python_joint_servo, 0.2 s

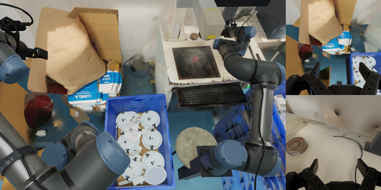R joints -103 -161 -46 -19 123 -30, 957 -590 42, 69 40 -60, 50 -87 -1, 87. L joints -45 -55 -110 -84 71 40, 376 456 428, 47 2 -88, 2 -100 -1, 87. Camera -143 6 1007, 49 -1 -87, -2 -100 0
right.servo_j([-1.792, -2.810, -0.797, -0.339, 2.150, -0.517])
right.gripper.move(0.087)
left.servo_j([-0.778, -0.952, -1.912, -1.472, 1.240, 0.699])
left.gripper.move(0.087)

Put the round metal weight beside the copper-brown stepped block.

right.servo_j([-1.661, -2.775, -0.906, -0.248, 2.197, -0.539])
